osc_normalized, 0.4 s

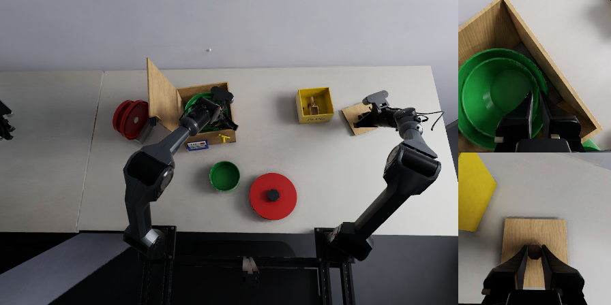R 462 -458 30, 47 17 -87, 35 -94 0, 22. L 425 87 99, 36 -12 -93, -45 -89 -6, 11. Camera -1 1 1031, 30 5 -95, 1 -100 -5

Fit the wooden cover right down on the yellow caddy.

[0.054, 0.076, 0.318, -0.016, -0.018, -0.112, 1.00, -0.029, -0.004, 0.296, 0.007, -0.025, 0.020, 0.78]
